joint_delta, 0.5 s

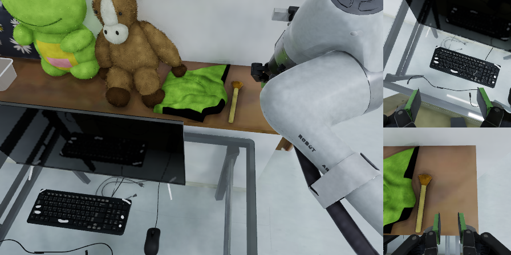R joints -10 -38 19 -126 -1 115 26, 455 -312 127, 46 -15 -88, -31 -95 0, 31. L joints 5 -62 6 -159 1 125 10, 353 442 -5, 47 -1 -88, 0 -100 1, 88. Camera 69 -15 557, 56 -13 -82, -22 -97 0

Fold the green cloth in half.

R457591611607478465630501
